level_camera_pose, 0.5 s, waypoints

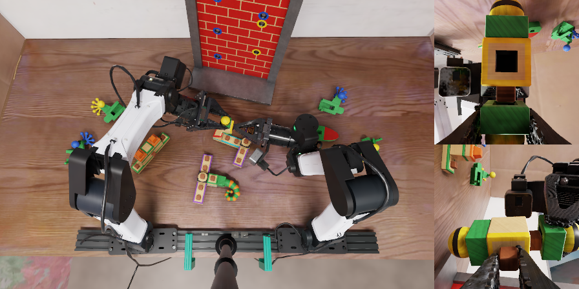R 53 716 308, -97 5 24, -8 -99 -12, 13. L 12 674 310, 87 49 -12, 20 -13 97, 28. Camera 873, -1 94 34, 100 1 0
R513679327403505524492401488013 L503669328587549488520487597028

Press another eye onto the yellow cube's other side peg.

R513677327403503523493401486000 L504667326587548489521484596018
